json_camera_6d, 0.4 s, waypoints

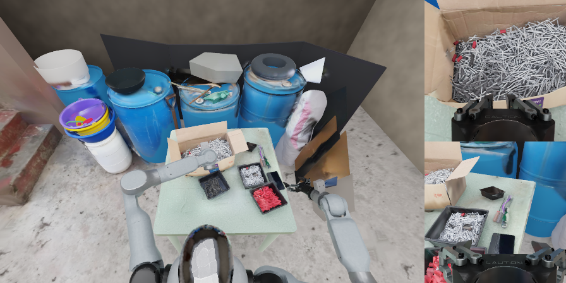R 463 225 1121, -25 -20 95, 94 -26 19, 101. L -55 139 1233, -11 20 97, 98 -15 14, 22. Camera 1184, 0 -66 -75
{"right": {"position": [0.463, 0.225, 1.121], "rotation": [-0.212, -0.944, -0.253, 0.945, -0.264, 0.194], "gripper": 0.101}, "left": {"position": [-0.055, 0.139, 1.233], "rotation": [-0.176, -0.969, 0.176, 0.978, -0.152, 0.139], "gripper": 0.022}}

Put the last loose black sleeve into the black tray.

{"right": {"position": [0.463, 0.225, 1.121], "rotation": [-0.212, -0.944, -0.253, 0.945, -0.264, 0.194], "gripper": 0.101}, "left": {"position": [-0.129, 0.098, 1.309], "rotation": [-0.237, -0.930, 0.282, 0.964, -0.190, 0.186], "gripper": 0.023}}
